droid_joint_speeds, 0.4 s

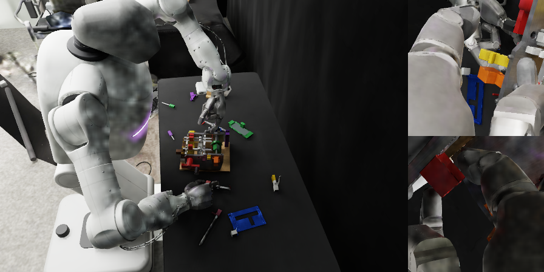R joints 41 -58 -2 90 -83 -53 1, 357 -131 29, 34 72 -60, -93 36 -10, 27, tips -46 -77 197, -44 -113 198, -24 -78 97, -5 -82 91, 16 -87 80. L joints 112 -24 -53 83 -1 29 -6, 356 39 190, -74 -57 -37, 44 1 -90, 47, tips -50 67 199, -48 123 199, -25 77 99, -5 79 94, 14 83 85. Camera 259 -829 1058, 8 68 -73, 99 -12 0

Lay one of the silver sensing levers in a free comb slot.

[0.00, 0.00, 0.00, 0.00, 0.02, 0.04, 0.03, 0.71, 0.000, 0.000, 0.000, 0.000, 0.000, 0.000, 0.000, 0.000, 0.000, 0.000, 0.000, 0.000, 0.000, 0.000, 0.000, 0.00, 0.00, 0.00, 0.00, 0.00, 0.00, 0.00, 0.47, 0.000, 0.000, 0.000, 0.000, 0.000, 0.000, 0.000, 0.000, 0.000, 0.000, 0.000, 0.000, 0.000, 0.000, 0.000]
